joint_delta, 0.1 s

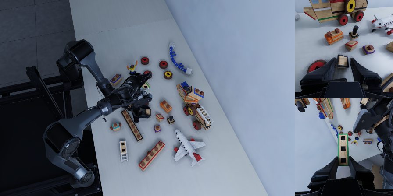R joints 34 86 -66 49 32 81, 315 -2 283, 41 73 -55, -85 9 -51, 31. L joints -57 127 -62 -73 -30 38, 349 -30 24, 73 -19 -66, -24 -97 1, 45. Camera 180 -662 1129, 15 54 -83, 97 -26 0

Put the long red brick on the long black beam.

R500500500500500500490 L492485512481501514501
